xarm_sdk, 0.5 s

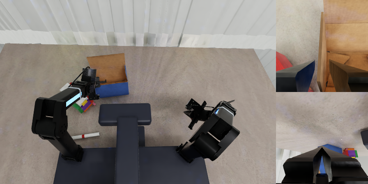R 224 -306 134, 43 55 -71, -78 62 1, 0. L 436 225 138, 65 16 -75, 17 -98 -7, 25. Camera -97 -32 945, 49 -2 -87, -2 -100 1
right.set_servo_cartesian([224.0, -306.4, 133.7, 179.6, 44.7, -128.7])
right.set_gripper_position(0)
left.set_servo_cartesian([435.7, 224.8, 137.7, -174.7, -41.5, 6.1])
left.set_gripper_position(256)

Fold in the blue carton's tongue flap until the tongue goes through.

right.set_servo_cartesian([223.9, -306.3, 133.7, 179.5, 44.7, -128.7])
left.set_servo_cartesian([440.3, 208.7, 144.7, -179.8, -42.1, 6.2])
left.set_gripper_position(262)
